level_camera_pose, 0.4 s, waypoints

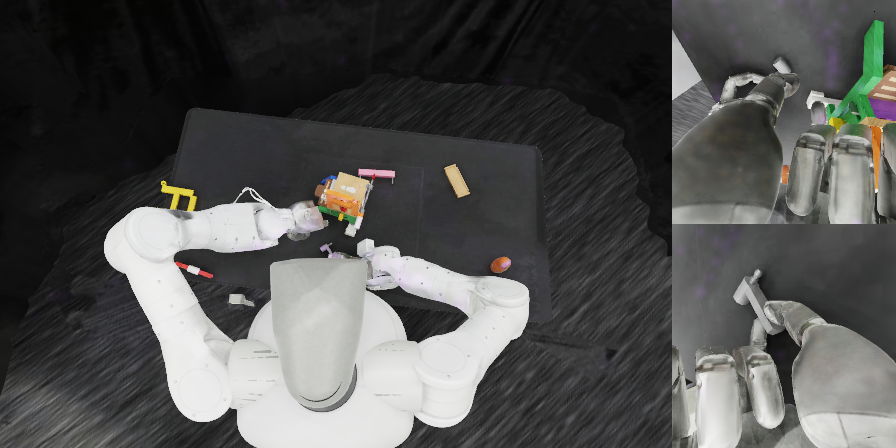R -19 1277 288, -43 55 71, 86 1 52, 6, tips -38 -88 193, -39 -100 193, -24 -78 98, -3 -82 92, 18 -87 80. L -77 1182 350, 3 99 14, 80 -11 59, 27, tips -45 75 197, -44 109 196, -25 75 101, -5 78 96, 15 80 86. Camera 1288, -1 96 30, 100 1 0
R495819322457555571586501552006t500500500i500500500m500500500r500500500l500500500 L481796338503599514580489559027t500500500i500500500m500500500r500500500l500500500

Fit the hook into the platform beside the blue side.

R495811322456555571585501552000 L481796338503599514580489559030t500501500
